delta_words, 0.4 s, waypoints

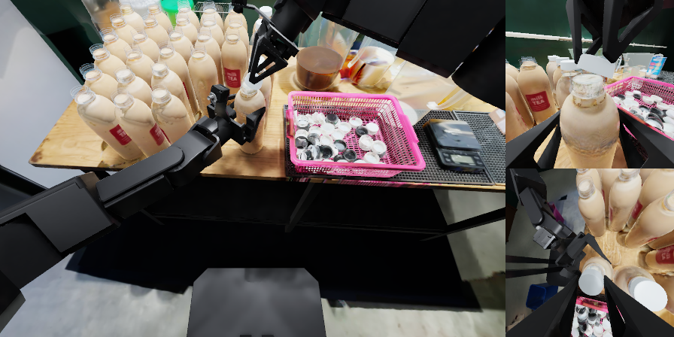R 4 270 387, -56 80 -23, -6 24 97, 38. L -5 350 384, 63 0 78, 78 1 -63, 71. Base. Camera 508, 1 86 50, 100 -1 0

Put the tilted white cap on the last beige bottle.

R left 4 away 1 tipaway 1 tipright 2 close 12 L away 1 tipaway 0 close 21 B500500500
